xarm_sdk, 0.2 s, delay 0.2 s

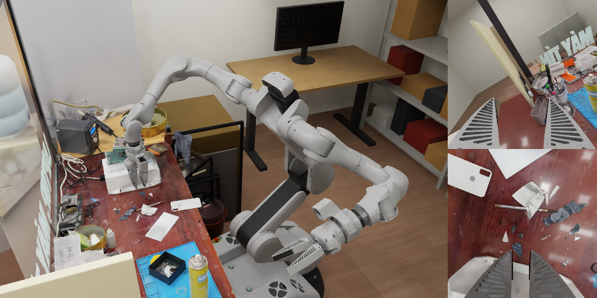R 486 -381 66, 1 -1 -100, 100 4 1, 33. L 400 555 410, 95 -11 -29, -25 -82 -52, 99. Base. Camera 914 1074 1275, -43 -70 -56, -85 53 0
right.set_servo_cartesian([486.2, -381.0, 65.6, 179.5, 0.5, 92.5])
right.set_gripper_position(231)
left.set_servo_cartesian([399.9, 554.9, 410.1, -118.8, -53.5, -72.7])
left.set_gripper_position(699)
base.move(0.0, 0.0, 0.0)

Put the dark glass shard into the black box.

right.set_servo_cartesian([476.9, -386.2, 64.9, 179.8, -0.4, 91.8])
right.set_gripper_position(241)
left.set_gripper_position(711)
base.move(0.0, 0.0, -0.1)
